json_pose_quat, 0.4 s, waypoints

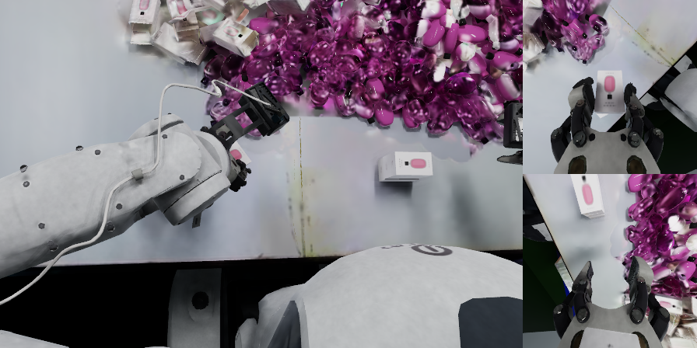R 312 -350 165, 6 33 -94, 99 -16 0, 65. L 279 160 183, 24 -32 -92, -81 -59 -1, 51. Camera 147 212 852, 15 -15 -98, -3 -99 14
{"right": {"position": [0.312, -0.350, 0.165], "rotation": [0.107, -0.751, -0.639, -0.129], "gripper": 0.065}, "left": {"position": [0.279, 0.160, 0.183], "rotation": [0.088, 0.873, -0.443, 0.183], "gripper": 0.051}}

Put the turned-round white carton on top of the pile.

{"right": {"position": [0.314, -0.361, 0.164], "rotation": [0.110, -0.756, -0.632, -0.131]}, "left": {"position": [0.279, 0.097, 0.184], "rotation": [0.141, 0.828, -0.487, 0.239], "gripper": 0.048}}
